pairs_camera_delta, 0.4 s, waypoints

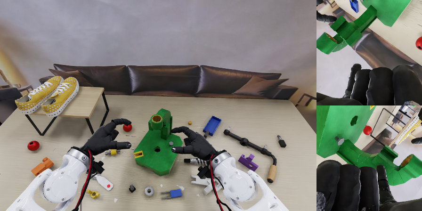R 60 146 624, -99 6 12, -9 41 -91, 86, tips -77 -84 195, -57 -195 207, -42 -128 96, -29 -131 86, -8 -124 83. L -111 118 608, 98 3 20, -14 -61 78, 86, tips -56 93 202, -37 200 196, -28 134 93, -16 135 89, 2 128 78. Camera 686, -1 -73 -69

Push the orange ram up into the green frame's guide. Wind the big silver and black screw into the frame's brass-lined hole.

R: position x=+8 y=+5 z=+7 rotation rx=+1.3 ry=+5.3 rz=-8.7 grip=-9 thumb thumb_x=+5 thumb_y=-7 thumb_z=+2 index index_x=+6 index_y=+5 index_z=+0 | L: position x=-56 y=+16 z=+5 rotation rx=-3.0 ry=-9.0 rz=+0.9 grip=-6 thumb thumb_x=+4 thumb_y=+4 thumb_z=+1 index index_x=+3 index_y=-4 index_z=+0
